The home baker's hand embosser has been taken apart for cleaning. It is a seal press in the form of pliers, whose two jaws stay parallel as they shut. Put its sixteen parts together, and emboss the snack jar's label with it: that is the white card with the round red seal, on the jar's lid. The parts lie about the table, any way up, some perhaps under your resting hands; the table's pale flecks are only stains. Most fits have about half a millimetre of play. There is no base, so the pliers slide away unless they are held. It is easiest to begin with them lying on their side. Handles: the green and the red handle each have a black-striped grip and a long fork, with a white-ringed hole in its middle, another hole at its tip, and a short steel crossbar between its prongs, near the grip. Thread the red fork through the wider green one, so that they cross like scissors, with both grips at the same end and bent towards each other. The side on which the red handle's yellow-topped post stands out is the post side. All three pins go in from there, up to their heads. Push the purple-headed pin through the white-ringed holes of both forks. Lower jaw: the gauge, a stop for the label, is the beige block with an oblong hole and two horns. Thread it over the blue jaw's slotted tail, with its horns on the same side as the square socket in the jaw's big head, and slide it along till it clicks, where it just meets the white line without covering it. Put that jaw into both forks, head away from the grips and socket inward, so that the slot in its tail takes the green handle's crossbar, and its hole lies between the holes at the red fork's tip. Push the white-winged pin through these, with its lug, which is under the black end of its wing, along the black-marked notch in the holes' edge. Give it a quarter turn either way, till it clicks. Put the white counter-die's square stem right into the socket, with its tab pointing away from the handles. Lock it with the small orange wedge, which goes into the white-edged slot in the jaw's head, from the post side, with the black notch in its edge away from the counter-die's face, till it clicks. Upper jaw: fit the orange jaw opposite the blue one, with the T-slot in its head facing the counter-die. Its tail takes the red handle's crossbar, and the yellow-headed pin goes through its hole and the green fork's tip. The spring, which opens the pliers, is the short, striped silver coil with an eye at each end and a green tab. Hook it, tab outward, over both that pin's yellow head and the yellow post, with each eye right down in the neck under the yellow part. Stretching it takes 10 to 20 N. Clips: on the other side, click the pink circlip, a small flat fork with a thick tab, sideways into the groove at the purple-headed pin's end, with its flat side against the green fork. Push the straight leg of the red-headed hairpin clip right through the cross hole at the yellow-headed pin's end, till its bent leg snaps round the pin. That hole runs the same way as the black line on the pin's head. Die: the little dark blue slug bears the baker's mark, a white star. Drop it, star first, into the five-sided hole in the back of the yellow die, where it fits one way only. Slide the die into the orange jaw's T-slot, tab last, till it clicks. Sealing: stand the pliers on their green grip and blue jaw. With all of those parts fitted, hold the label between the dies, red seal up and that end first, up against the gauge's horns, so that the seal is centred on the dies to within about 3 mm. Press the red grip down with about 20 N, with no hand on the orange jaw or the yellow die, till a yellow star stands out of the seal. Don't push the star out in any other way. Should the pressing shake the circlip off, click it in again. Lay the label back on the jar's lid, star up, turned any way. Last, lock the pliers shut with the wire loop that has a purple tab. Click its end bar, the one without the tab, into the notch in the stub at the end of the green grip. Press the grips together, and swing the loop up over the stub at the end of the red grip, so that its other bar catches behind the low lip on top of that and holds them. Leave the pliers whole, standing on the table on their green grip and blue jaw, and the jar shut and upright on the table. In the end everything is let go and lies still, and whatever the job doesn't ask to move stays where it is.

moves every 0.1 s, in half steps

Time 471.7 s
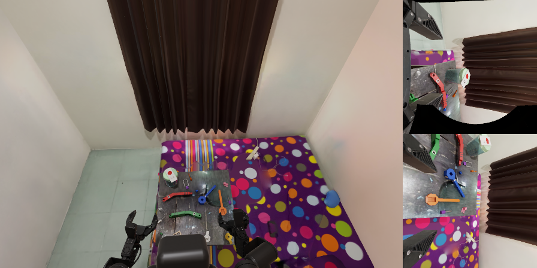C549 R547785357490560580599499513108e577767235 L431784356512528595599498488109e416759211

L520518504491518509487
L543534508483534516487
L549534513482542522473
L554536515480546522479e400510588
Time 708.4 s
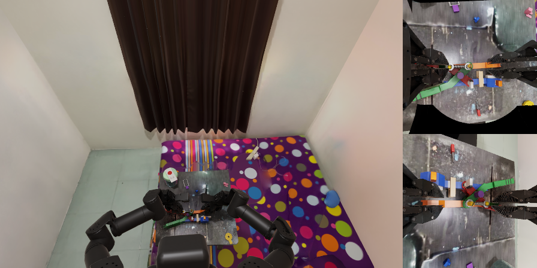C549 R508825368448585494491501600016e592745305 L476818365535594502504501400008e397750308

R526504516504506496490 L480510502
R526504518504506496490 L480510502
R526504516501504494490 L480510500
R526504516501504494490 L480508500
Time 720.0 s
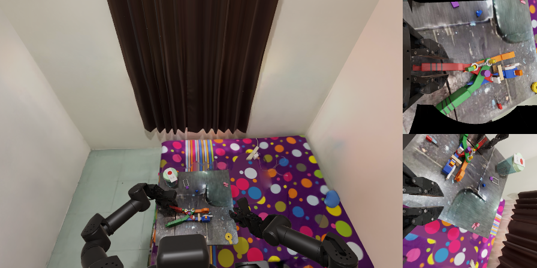C549 R552797361467576555586501551021e620696275 L466827371549587488479498402036e393748306

L506510497500500500464
L504506498498500500464
L502502498498500500475
L502502500500500500486
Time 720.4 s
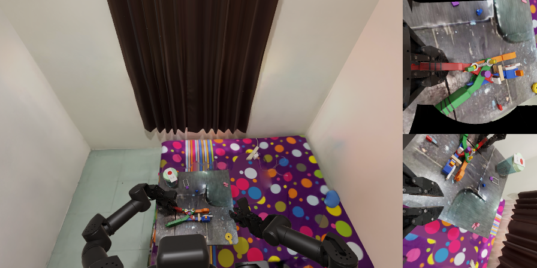C549 R552797361467576555586501551021e620696275 L466828371549586488480498402016e394749306

L502502500500502500486
L500502500500502500485
hold
hold
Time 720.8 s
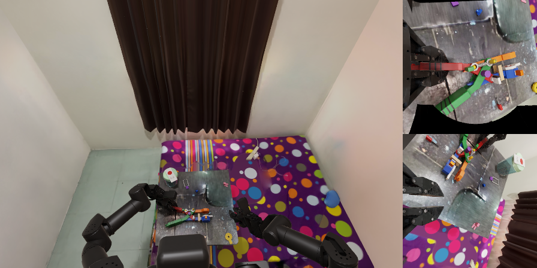C549 R552797361467576555586501551021e620696275 L466828371549586488479498402016e393749306

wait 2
L504488500514504499490
L506474503526508496490
L508468501530510493490
L506466503531510493490
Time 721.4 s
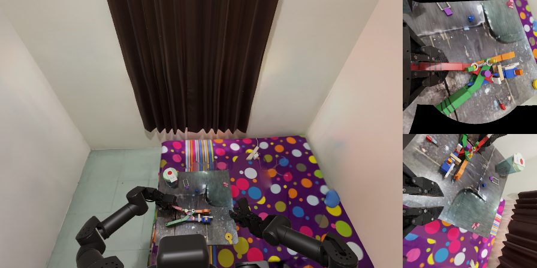C549 R552797361467576555586501551021e620696275 L467824371551586500474516405016e388748302

L508466503531510493490
L508466501530510493490
L508466501530510493490
L508468503531510493490
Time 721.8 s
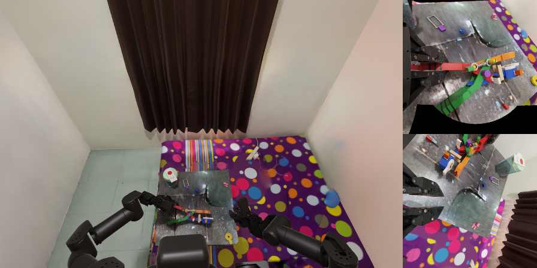C549 R552797361467576555586501551021e620696275 L469818372555582516469538413016e382746296

L508470501531510493490
L508472499530510495490
L508472499530510495490
L510474499531510493490
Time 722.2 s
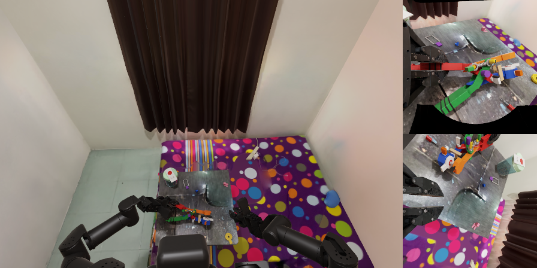C549 R552797361467576555586501551021e620696275 L470813373559575530464558427016e377744291

L510478495530510493490
L509480493530510493490
L509480493530510493490
L509484491530512493490
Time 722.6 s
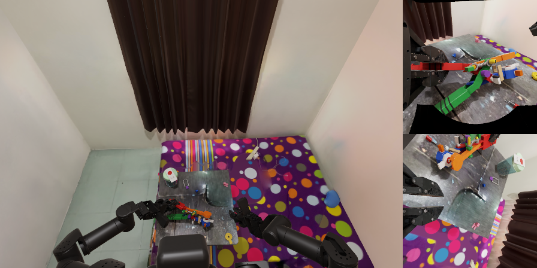C549 R552797361467576555586501551021e620696275 L471810372565564541462574445016e374743286

L509486493530512493490
L507488493530510493490e496506478
L507490493530508493490e498508478
L507492493530508493490
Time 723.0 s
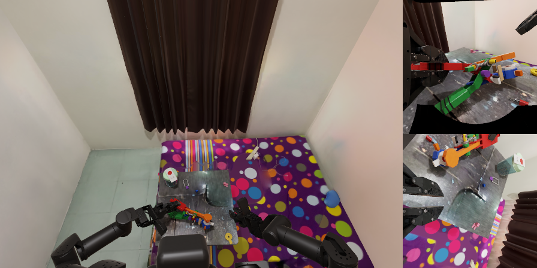C549 R552797361467576555586501551021e620696275 L473808371571550549462586466016e373743282

L505494493530510493490
L505498491528510495490
L505500491528510495490
L507498491530510493490
